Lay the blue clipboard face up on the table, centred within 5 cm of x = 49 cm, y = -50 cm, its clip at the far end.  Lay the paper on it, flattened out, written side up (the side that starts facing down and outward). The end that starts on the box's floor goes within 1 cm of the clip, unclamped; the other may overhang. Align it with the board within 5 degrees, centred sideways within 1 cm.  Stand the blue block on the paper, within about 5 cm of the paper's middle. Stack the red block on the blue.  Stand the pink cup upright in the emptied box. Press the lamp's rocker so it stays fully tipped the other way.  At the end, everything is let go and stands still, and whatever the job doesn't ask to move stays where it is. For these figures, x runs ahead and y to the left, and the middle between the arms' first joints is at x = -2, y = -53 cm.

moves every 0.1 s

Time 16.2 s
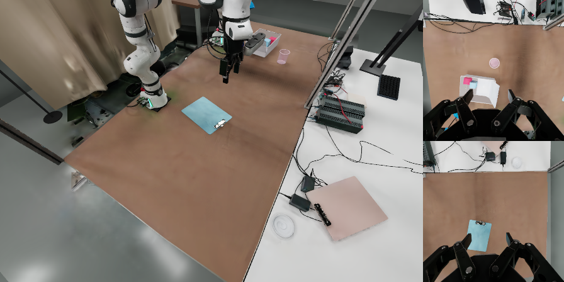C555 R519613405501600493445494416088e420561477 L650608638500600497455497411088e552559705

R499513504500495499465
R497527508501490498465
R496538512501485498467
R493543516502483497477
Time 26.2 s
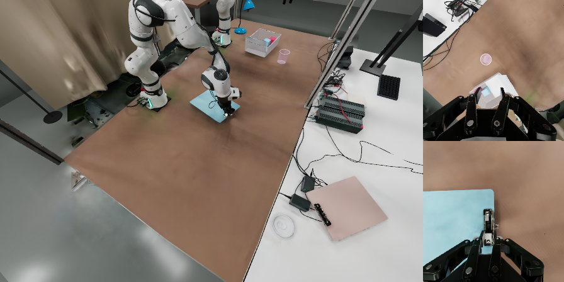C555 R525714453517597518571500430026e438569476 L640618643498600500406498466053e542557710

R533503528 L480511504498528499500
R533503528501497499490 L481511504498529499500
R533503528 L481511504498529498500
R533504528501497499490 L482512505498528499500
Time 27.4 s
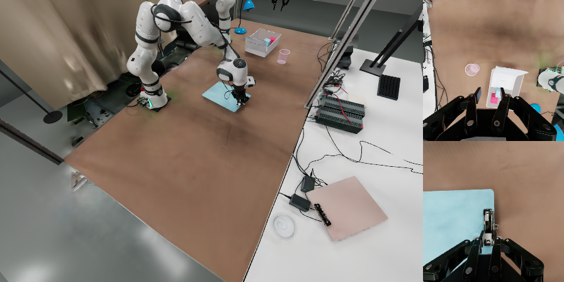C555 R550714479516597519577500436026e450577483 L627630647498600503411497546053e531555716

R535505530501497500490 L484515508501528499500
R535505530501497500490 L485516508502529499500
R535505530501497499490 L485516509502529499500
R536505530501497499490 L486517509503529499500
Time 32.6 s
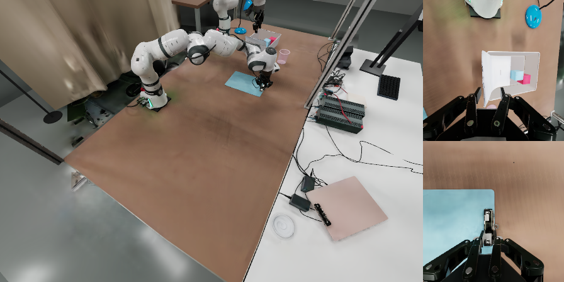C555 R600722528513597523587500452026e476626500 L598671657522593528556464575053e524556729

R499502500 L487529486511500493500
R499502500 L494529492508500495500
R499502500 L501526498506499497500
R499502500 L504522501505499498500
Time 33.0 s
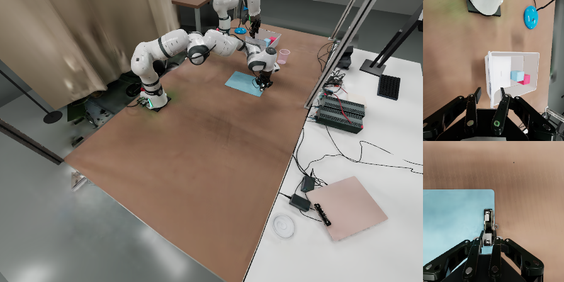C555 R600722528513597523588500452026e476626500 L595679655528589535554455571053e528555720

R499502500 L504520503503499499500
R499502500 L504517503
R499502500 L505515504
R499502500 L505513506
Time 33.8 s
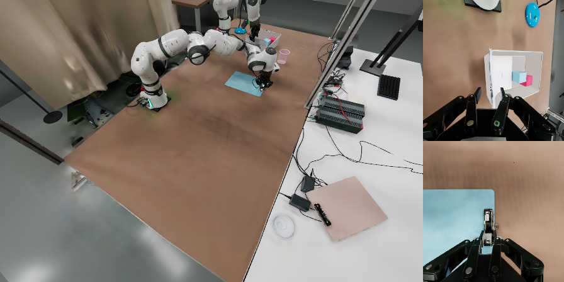C555 R600722528513597523588500452026e476626500 L597687656528588537554453570053e531555715

R499502500 L504507505
R499502500 L504505504
R499502500 L503503503
R499502500 L503503502
R499502500 L503502502
R499502500 L503502502
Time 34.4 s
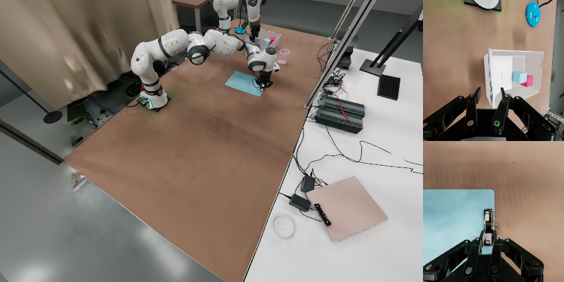C555 R600722528513597523588500452026e476626500 L597688657528588537554453570053e532555715

R499502500 L502502502
R499502500 L501502501
R499502500
R499502500
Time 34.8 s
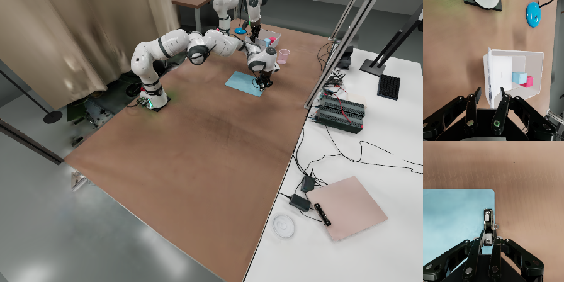C555 R600722528513597523588500452026e476626500 L598688657528588537553453571053e532555714

R499502500
R499502500
R499502500
R499502500
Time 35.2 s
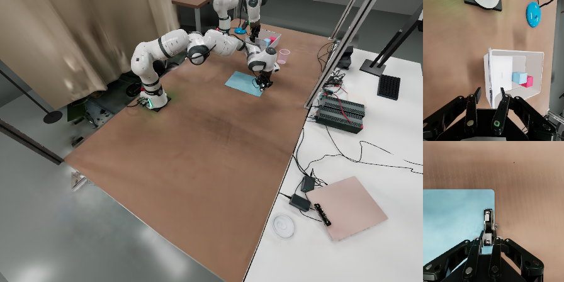C555 R600722528513597523588500452026e476626500 L597688657528588537553453570053e532555714

R499502500
R499502500500500500526 L501499501500500499460
R499502500500500500526 L501499500500500499460
R499502500500500500526 L500499500500500500460
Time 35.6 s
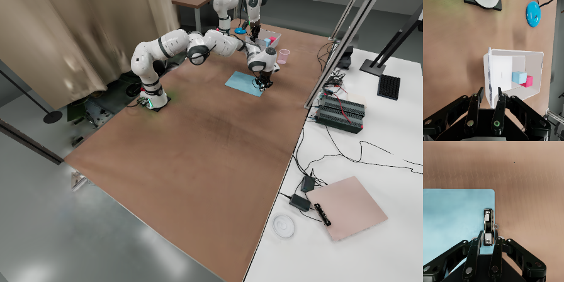C555 R600723528513597523588500453038e476626500 L598688657528588538553453570034e532555714

R499501500500501501519 L500499500500500500460
R500500500500500500510 L500500500500500500470
R500500500 L500500500500500500481
L500500500500500500491
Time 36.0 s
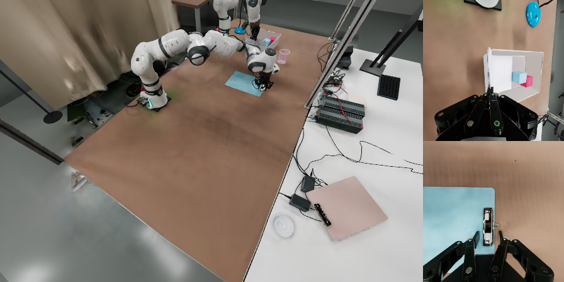C555 R600724527513597523588499453053e476627500 L598688657529588538553453570002e532555714

hold
hold
R493479492 L500484500499500501500
R487459485502501499500 L500467500498500502498
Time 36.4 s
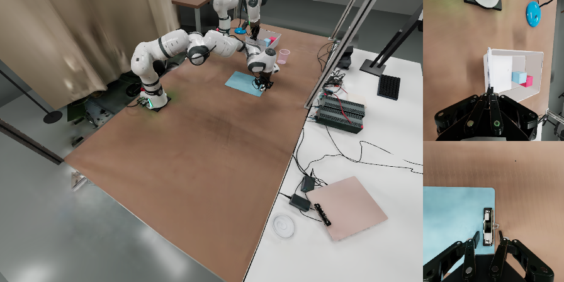C555 R599723527513596523588499453052e476625499 L598688657529588537553453571002e531555715

R476441476504501498500 L500451500497500503498
R465425470506501498500 L498440502497501504498
R466434477505501500500 L497451502497501504498
R458433477505501500500 L495451503497502504498
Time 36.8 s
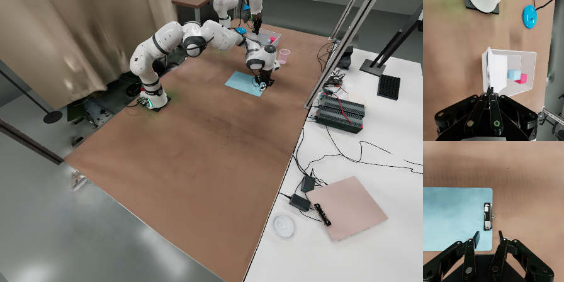C555 R596710519516595527588499452052e472609493 L599675656529589534552455573002e526555723

R454433478506501499500 L493451503497502505498
R450430476506501498500 L493446502497502507498
R458443481505500498500 L493457501498502506498
R456440478505501498500 L492455500498502507498
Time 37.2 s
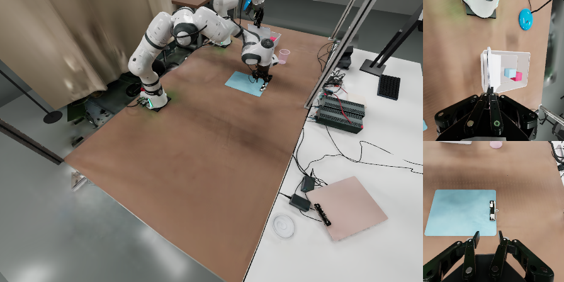C555 R587696512518593532588500452052e463592488 L600662657528591531552458575002e521556730

R455438478505501498500 L490454500498502507498
R452432474506501497500 L490448499498502508498e501504526
R461444480504501498500 L490459499498503507498e506504523
R458441479504501498500 L489457498497502508498
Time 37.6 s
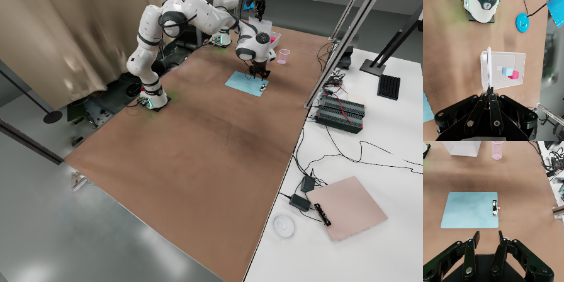C555 R580683506521591537588499452052e454581484 L600650657526592530552461576002e520557735

R455439479505501498500 L488455498497501508498
R450432477507500498500 L486449495496499509498
R457444482505500499500 L487460495497500508498
R455441480505500499500 L486459493496499508498e512501511
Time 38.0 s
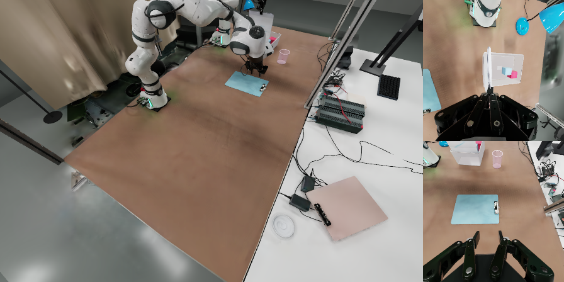C555 R571668498525588541587499451052e442571482 L599637656523594526551466579002e520558739

R454439481506500499500 L484458491495497509498e515501509
R451433479507500499500 L481452488493495510498
R459446484505500499500 L483462490495495509498
R469461491503500500500 L486475493497497507498
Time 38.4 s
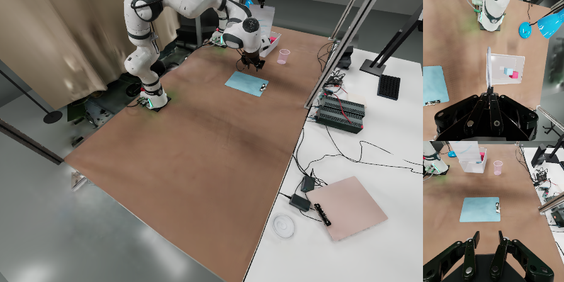C555 R562654491527585545587499451052e432565482 L597625653518596521549472582002e522558740

R477477501 L488488496499499506498
R483487506 L488496498500500506498
R487489506 L488498498501500506498
R489488505 L489498498501500506498
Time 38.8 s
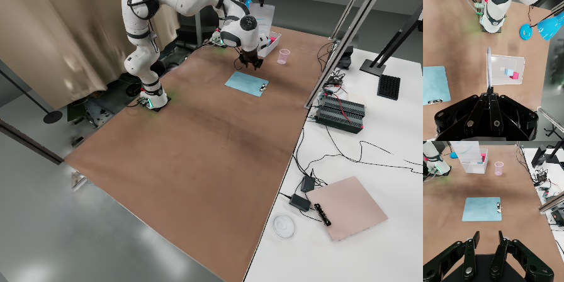C555 R560653491526585545587500451052e429564483 L596624653517596521549474583002e522558741

R490487504 L492498498500500504498
R492489502 L496498498
R495493500 L498499499
R497498498
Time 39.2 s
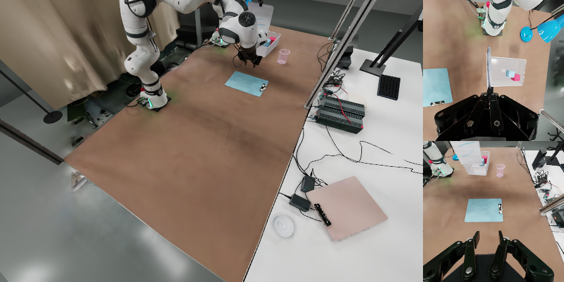C555 R557649493526585546587500451052e426562484 L594623653513597521550475583002e523558741

R500501497
R501503498
R502503499
R503502500
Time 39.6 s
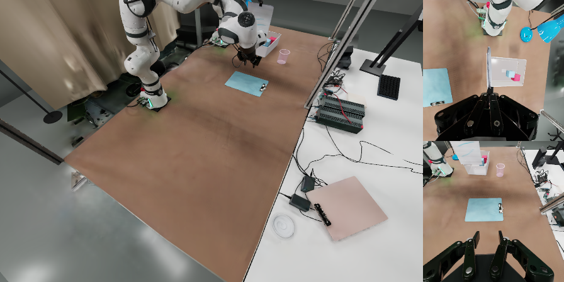C555 R557650492526585546587500451052e426562484 L594623653513597521550475583002e524558740

R503501500
R503501500
R503501500
R503501500
R503501500
R503500500 L500501485498495501498
R503500500 L499501471496490501498
R503499500 L499502457495486502498
R503499500 L501503448494484502498
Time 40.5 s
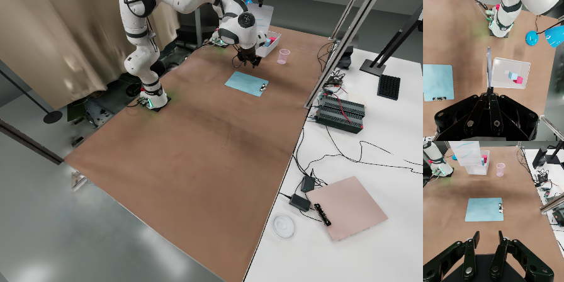C555 R557650492525585546587501451052e426562484 L592623647509598519542479588002e525557736

R503498500 L502504442494484501498
R503499500 L503504441493483501498
R502499501 L503504441493483501498
L502503442493483500498
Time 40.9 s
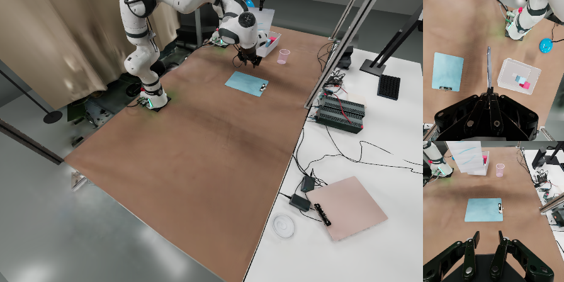C555 R558650492526585546587500451052e426562484 L591624632504599514527486595002e529555726

L501503443493483500498
L500503444493483499498
L499504444494482499498
L498504444494482498498
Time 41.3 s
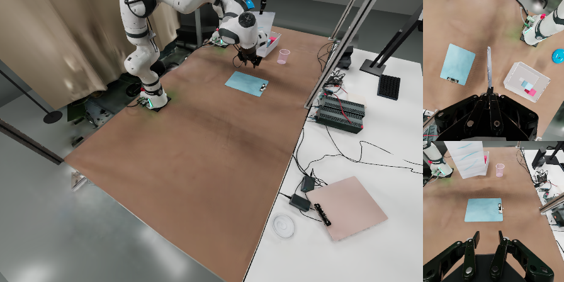C555 R558650492526585546587500451052e426562484 L589625619501600510511490599002e532555718

L497505444494482498498
L496505444494482497498
L496506445495482497498
L495506445495482497498
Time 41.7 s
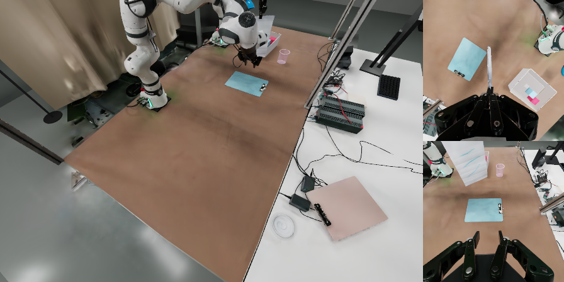C555 R558650492526585546587501451052e426562484 L586627605502600506493494600002e535556710

L495506444495482498498
L495506444494482498498
L495506444494482498498
L495506444494482497498
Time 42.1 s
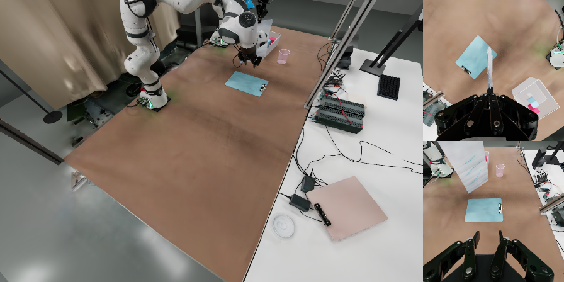C555 R558650492526585546587501451052e426562484 L582629589503600502473498596002e537558700

L495505444494482497498
L496505444495482497498
L497505444495482497498
L499505443495482496498
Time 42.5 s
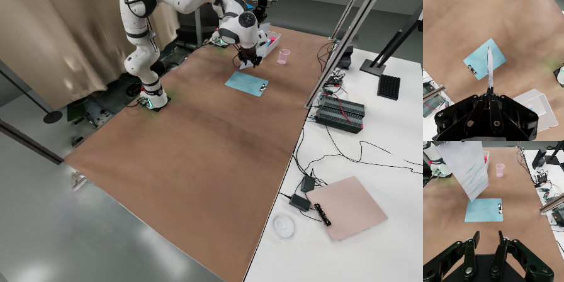C555 R558650492526585546587501451052e426562484 L578631577503600500457502590002e539560692

L500505443495482495498
L500505443495482495498
L501505443495482495498
L503505444494482495498
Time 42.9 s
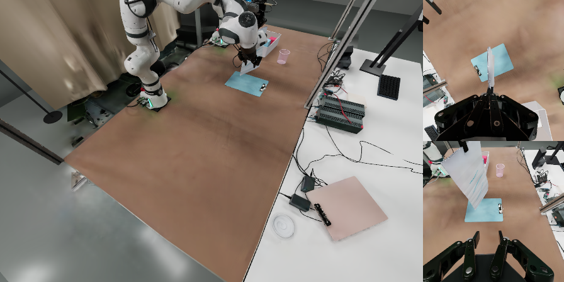C555 R558650492526585546587501451052e426562484 L574634561506600497440506579002e541566680

L510508447494482495498
L516510451494481495498
L527514457494480494498
L535517462494480494498
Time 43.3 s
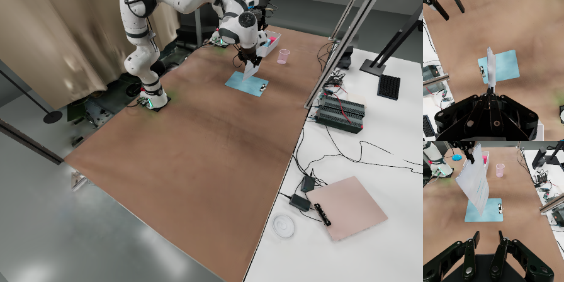C555 R558650492526585546587501451052e426562484 L575638550509600495425510566002e542572671

L536521470493482493498
L533524475493484492498
L520527485492488489498
L509529492491491487498
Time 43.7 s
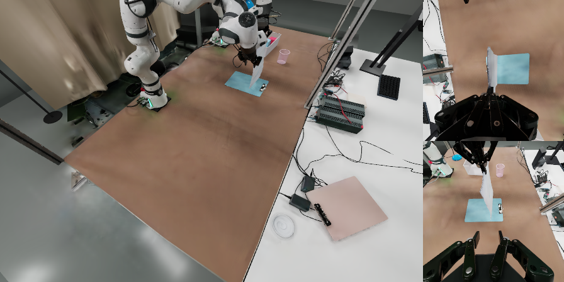C555 R558650492526585546587501451052e426562484 L582646543516598491417518552002e543576666

L494532503491495486498
L485533513491498485498
L478530522491500485498
L475527528491501486498
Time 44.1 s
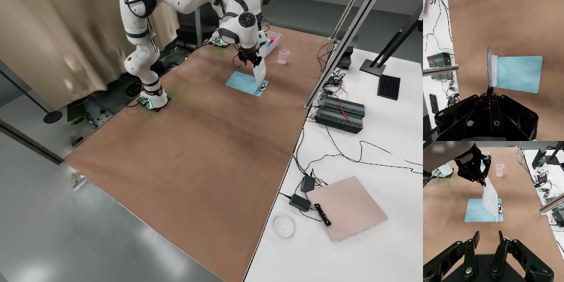C555 R558650492526585546587501451052e426562484 L577658542530594485418533547002e538573669

L472524533491501487498
L470523534492501488498
L469523535492502489498
L468524533492502490498
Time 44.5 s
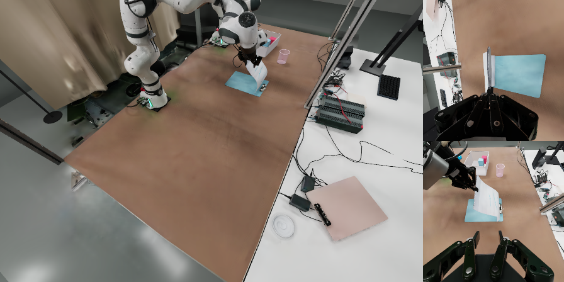C555 R558650492526585546587501451052e426562484 L568666548542589479423546544002e533569674

L469525532492502491498
L470527530493502492498
L471529528493503492498
L471530526493503493498
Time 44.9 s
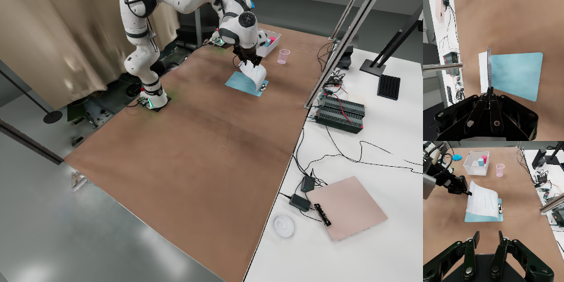C555 R558650492526585546587501451052e426562484 L559676554551582475428557541002e529567677

L471532525494503494498e496496507
L472533524494503494498e496498504
L473535522495503495498
L475537520495502495498
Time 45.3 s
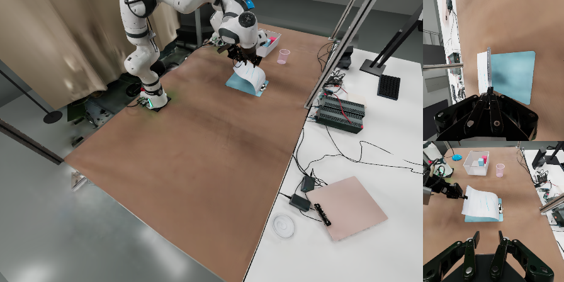C555 R558650492526585546587501451052e426562484 L552684560556577470433564538002e527567677

L476541518496502496498
L476543517497502495498
L478544516497502495498
L480545515498502495498
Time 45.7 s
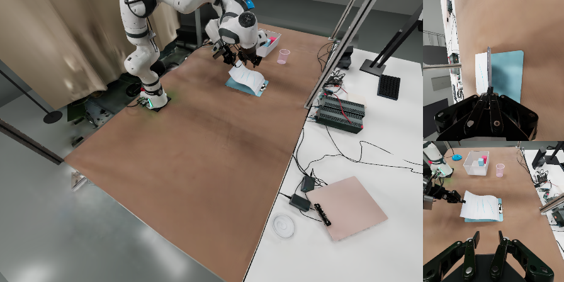C555 R558650492526585546587501451052e426562484 L545697564560573467437569535002e523570672

L482542514498502496498
L486538512498501496498
L489531510498501497498
L493520507499501498498
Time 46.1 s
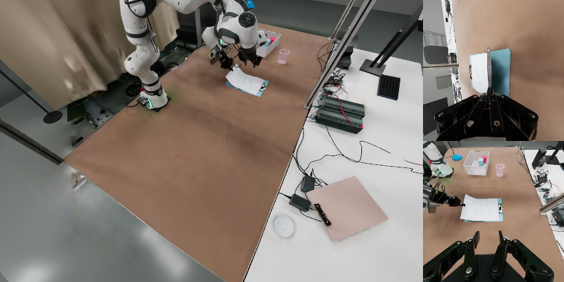C555 R558650492526585546587501451052e426562484 L540708567562570465439571534002e520575667

L494516505499502498498
L495513503
L495513502499502498498
L494513502
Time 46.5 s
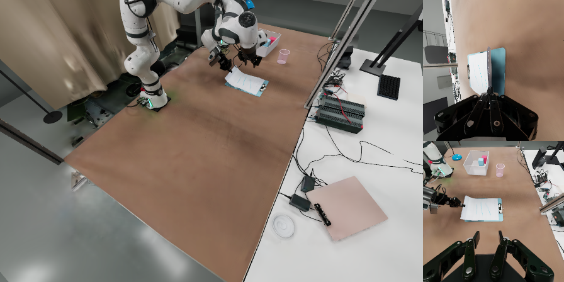C555 R558650492526585546587501451052e426562484 L539712569564569465440573533002e518577665

L494513502
L494512502
L495511502500502498498
L495511502
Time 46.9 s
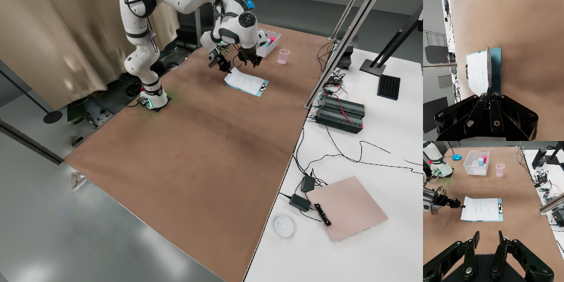C555 R558650492526585546587501451052e426562484 L538715569564568465441573533002e517578663

L496509502
L496507501
L498504501
L498502500
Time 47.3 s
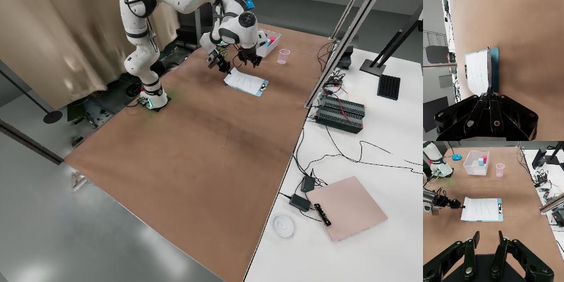C555 R558650492526585546587501451052e426562484 L537717570565567465441574533002e516579662

L498502501
L498502501
L498502501
L498502502
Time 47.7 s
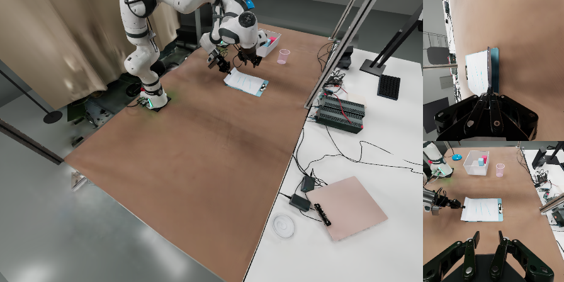C555 R558650492526585546587501451052e426562484 L537717569565567464442574533002e516579662

L498502502
L499501502
L499501502
L499500502
L500500502
L500500502
L500500502
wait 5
L502499500
L503499500
L503499500
L503499500
L503499500
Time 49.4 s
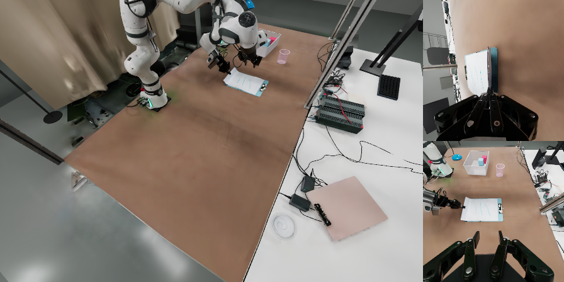C555 R558650492526585546587500451052e426562484 L537717570565567464442574534002e516580662

L503499500
L502499500
hold
hold
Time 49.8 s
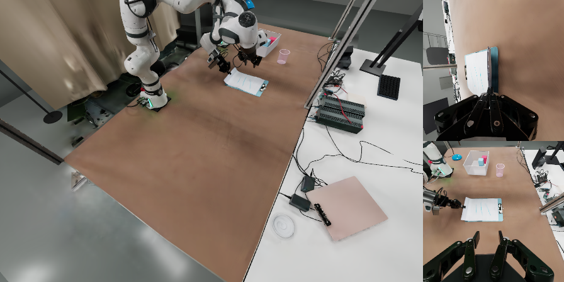C555 R558650492526585546587500451052e426562484 L538717570565567464442574534002e517580662

hold
hold
hold
hold
L500500500499500500525
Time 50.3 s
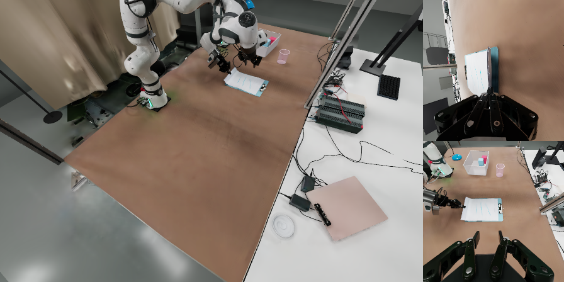C555 R558650492526585546587500451052e426562484 L538717570564567464442574534003e517579662

L500500499499500500525
L500500500500500500523
L500500500500500500512
hold
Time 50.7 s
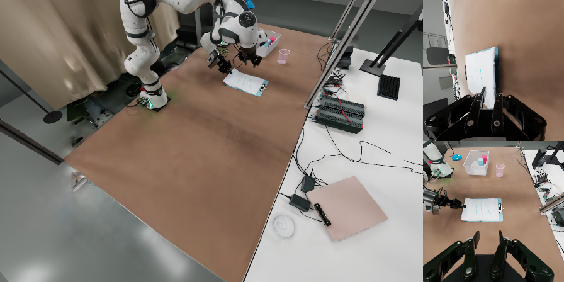C555 R558650492526585546587500451052e426562484 L538717570564567463442574534026e517579662

hold
hold
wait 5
L488496506
L477493512
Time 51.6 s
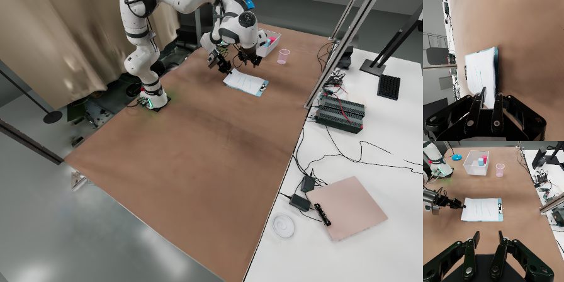C555 R558650492526585546587500451052e426562484 L537717570564567463442574534026e517579663

L479482518503500505500
L486471522505499509500
L503458523509498515500
L517448523512499520500
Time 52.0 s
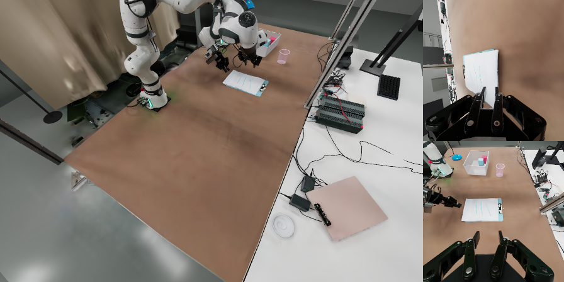C555 R558650492526585546587500451052e426562484 L532711574558574466435567536026e519573670

L527443524514499523500
L530442525514500524500
L528449528512501522500
L523457530511502519500
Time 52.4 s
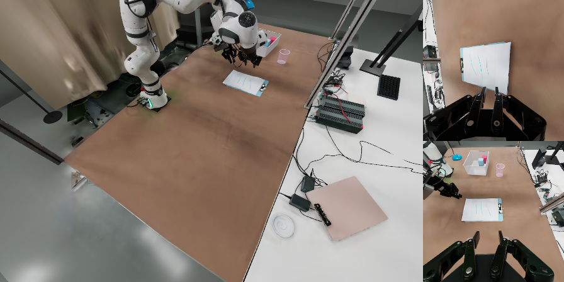C555 R558650492526585546587500451052e426562484 L541695578542588477422548541026e528563683

L520469534510503516540
L518477535509504514540
L519487538507504510540
L521493540506504508540
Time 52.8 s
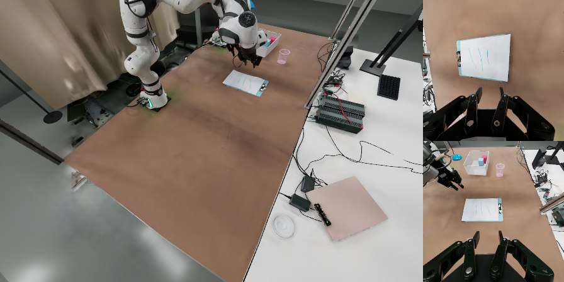C555 R558650492526585546587501451052e426562484 L549686587529594484417533544048e532559696

L523498542505504506532
L524500542504504505522
L525501542503504504512
L525500541502504504500
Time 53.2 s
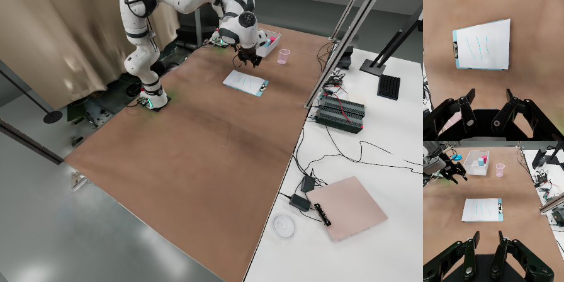C555 R558650492526585546587501451052e426562484 L559686599524596487416528547080e533556705

L524500541502504504500
L525499541502504505500
L525499541502503505500
L526499540502503504500
